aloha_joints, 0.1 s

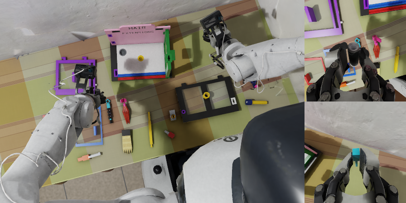R joints 20 -70 -61 -102 54 35 -41, 534 -114 150, 85 20 -48, 29 -95 11, 13. L joints -52 -27 82 -114 -18 8 -23, 370 348 148, 30 -16 -94, -32 -95 6, 21. Camera 209 171 1185, 8 -1 -100, -25 -97 -1
[-0.911, -0.478, 1.427, -1.989, -0.315, 0.137, -0.403, 0.17, 0.353, -1.229, -1.061, -1.788, 0.935, 0.603, -0.714, 0.11]

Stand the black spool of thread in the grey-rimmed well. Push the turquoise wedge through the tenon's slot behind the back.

[-0.717, -0.465, 1.298, -1.966, -0.259, 0.144, -0.141, 0.00, 0.134, -1.207, -0.910, -1.706, 1.027, 0.588, -0.985, 0.00]
